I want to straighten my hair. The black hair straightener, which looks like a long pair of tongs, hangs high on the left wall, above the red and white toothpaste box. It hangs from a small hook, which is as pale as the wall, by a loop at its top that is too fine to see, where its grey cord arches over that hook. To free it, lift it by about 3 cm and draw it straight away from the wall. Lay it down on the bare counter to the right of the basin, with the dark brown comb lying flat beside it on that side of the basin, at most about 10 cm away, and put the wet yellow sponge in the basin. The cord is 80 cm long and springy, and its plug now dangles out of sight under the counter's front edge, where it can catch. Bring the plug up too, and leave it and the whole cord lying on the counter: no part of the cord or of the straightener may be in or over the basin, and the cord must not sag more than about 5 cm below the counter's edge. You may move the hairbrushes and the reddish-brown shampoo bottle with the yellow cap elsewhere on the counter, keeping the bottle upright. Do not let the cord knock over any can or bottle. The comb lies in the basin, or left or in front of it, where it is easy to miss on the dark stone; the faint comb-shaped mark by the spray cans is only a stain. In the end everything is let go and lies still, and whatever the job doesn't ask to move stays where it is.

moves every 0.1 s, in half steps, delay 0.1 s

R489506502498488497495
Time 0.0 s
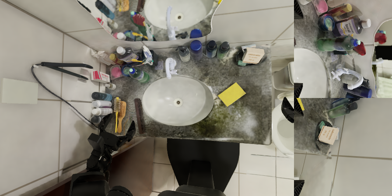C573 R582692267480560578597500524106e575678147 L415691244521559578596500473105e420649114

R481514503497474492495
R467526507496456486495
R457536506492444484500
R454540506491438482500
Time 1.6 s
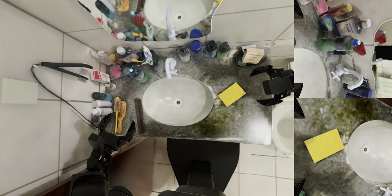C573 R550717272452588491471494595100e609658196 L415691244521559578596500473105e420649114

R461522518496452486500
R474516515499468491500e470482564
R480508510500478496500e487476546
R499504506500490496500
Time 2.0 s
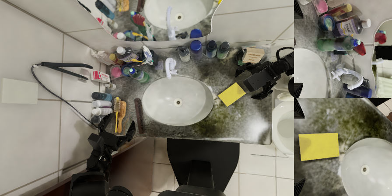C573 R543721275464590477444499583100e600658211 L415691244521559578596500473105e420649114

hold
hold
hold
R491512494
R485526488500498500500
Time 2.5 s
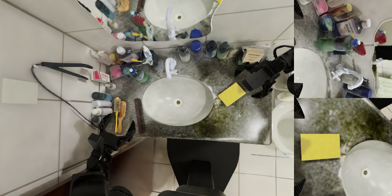C573 R543721275466591476442500581100e600656213 L415691244521559578596500473105e420649114

R474550474498494501500
R468566466497494499500e491512497
R468572466e491512497
R476566470499496498500
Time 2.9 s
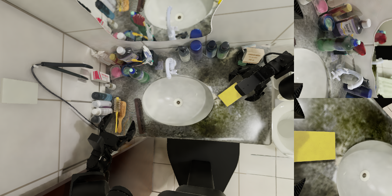C573 R537731271466591475440500580100e598659213 L415691244521559578596500473105e420649114

R480552480
R483544480
R490530488
R494520490
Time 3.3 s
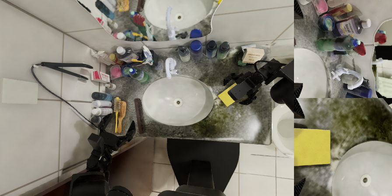C573 R534741268467591474439500579100e595661212 L415691244521559578596500473105e420649114

R497510495
R497506495
R500504496
R500502496
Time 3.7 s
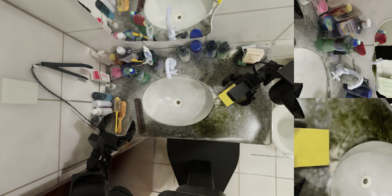C573 R533742267467591474439500579100e595662212 L415691244521559578596500473105e420649114

hold
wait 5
R501500502500500500460
R500500500500500500460
R500500500500500500460
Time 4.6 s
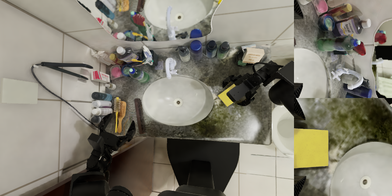C573 R533743267467591474438500579088e595662212 L415691244521559578596500473105e420649114

R500500500500500500477
R500500500500500500491
R500500500500500500495
R500500500500500500495
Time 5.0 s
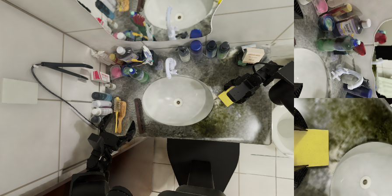C573 R533743267467591474438500579061e595662212 L415691244521559578596500473105e420649114

R500500500500500500495
R496478500500500500505
R489456502
R450446499500516504500
R414448496503532508500
R383476480502542511500
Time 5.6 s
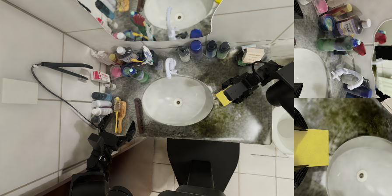C573 R527735267464591477446500584061e595662210 L415691244521559578596500473105e420649114

R371500476501550513500
R365526471500548514500
R368538473499542513500
R382560476498530508500
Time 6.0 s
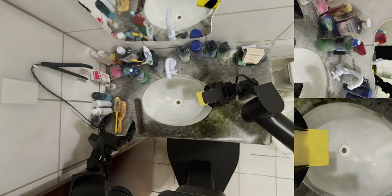C573 R503737264452588494478495597061e587672203 L415691244521559578596500473105e420649114

R394576480499522506500
R415596486498512504500
R425604487
R441602493
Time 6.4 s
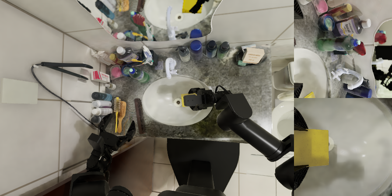C573 R483753262448586501491494599061e571679200 L415691244521559578596500473105e420649114

R445594495
R455574500
R464560499
R475538502e471490526
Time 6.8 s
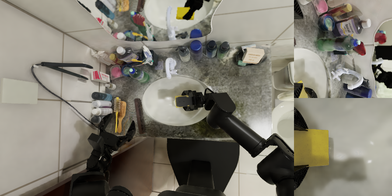C573 R473770261448585500491494599061e558680202 L415691244521559578596500473105e420649114

R487524501e486490526
R498512501
R501506502
hold
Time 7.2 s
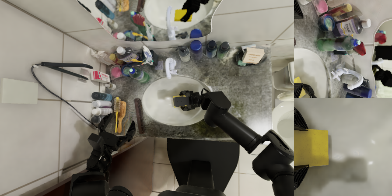C573 R470774261448585500491495599061e555679206 L415691244521559578596500473105e420649114

hold
hold
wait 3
R503500501500502500524 L500518493493492500460
R503498501500502500524 L500536486487486501460
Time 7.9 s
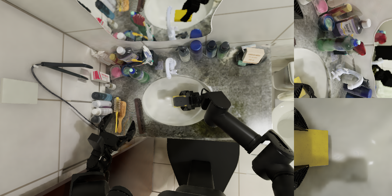C573 R470774261448585500491495599063e555679206 L415692243520560577597500475104e420649114

R516476499500500500519 L508558476478476500460e490504506
R522454498500500500508 L508576469471470500470e490522518
R543420501e579494497 L514586463467470500487
R554396499e593486497 L514582470469468501495
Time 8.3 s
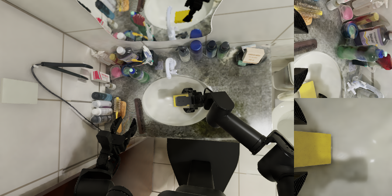C573 R474769261449586500492495600084e561679205 L414705237505574568600499494062e421653116

R564382504502498503500 L516570478473470498500
R560380504502498506500 L515560483477474498500e541568557
R563380509501498509500 L510540494487482499500e521540536
R564382511499498513500 L503528493490490499500
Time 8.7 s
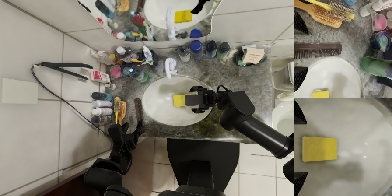C573 R487747261447585499491496600084e579675204 L416719232493585552599500514059e429666126

R568382521499498517500 L502514496494496499500
R571382526499498520500 L504502502e486498500
R570382531497496525500 Le476488492
R571384537495496529500 L493504497
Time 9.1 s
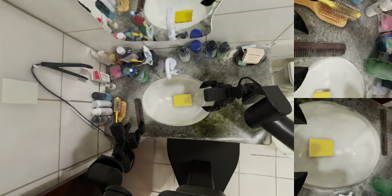C573 R500723264437577495489497599084e593669202 L417722231492586550599500517059e429669128

R575386540494496532500 L496502498
R578386540494496532500e526482493
R578388540496498531500e516486499 Le470484491
R574388541494498532500 Le462480489
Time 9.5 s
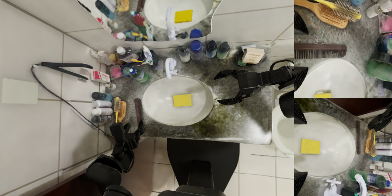C573 R515700271421561488484499599084e601663201 L417722231492586550599500517059e427668128

R574388541494496532500 L494506494
R574384545494498532500
R573382543494498532500
R572382542496496534500 Le456474490
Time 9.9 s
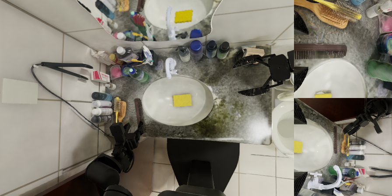C573 R529678277410540482481501598084e603659205 L417722231491587549599500517059e423665126

R564394537498496530500e509462540 Le446470490
R557404533497498525500e512458537 L497504495
R540438522498498516500
R524460515499498510500 L502498503e456474495
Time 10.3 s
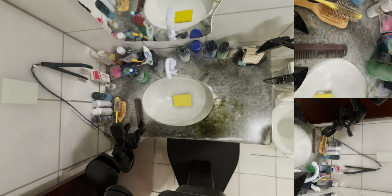C573 R542658284405521479478500598084e604653212 L417722231491587549599500517059e418662125

R509480506e507484507 Le456472495
R501490502e510486501 L498504494
hold
hold
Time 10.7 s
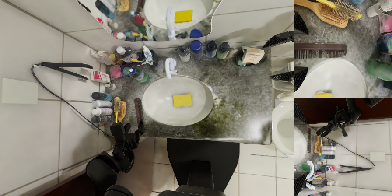C573 R544655285404518478478500597084e605651214 L417722231492587549599500517059e414660125

hold
hold
hold
hold
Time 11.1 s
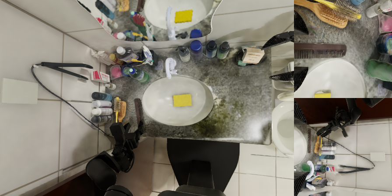C573 R544655285404518478478500597084e605650213 L417722231491587549599500517059e413660125

hold
hold
L498520511
L494538523
L493560538e467512533
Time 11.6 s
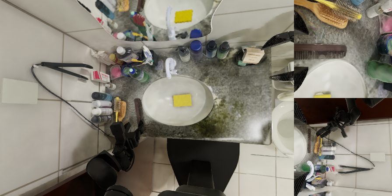C573 R544655285404518478477500597084e605650213 L416724232491587549598500517059e412660126

L494574547502504499500e466518543
L497570540
L502556532
L501534523
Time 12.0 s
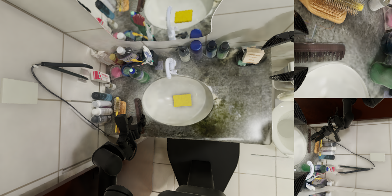C573 R544654285404518478477500597084e605650213 L414738240492586550599500516059e408663132

L501522516
L501508509
L500502504
hold
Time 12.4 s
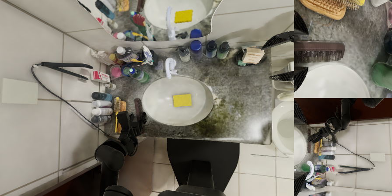C573 R544654285404518478477500597084e605650213 L414742242492586550599500516059e407665135

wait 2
L501502502
L501506502
L501508502
L499506503
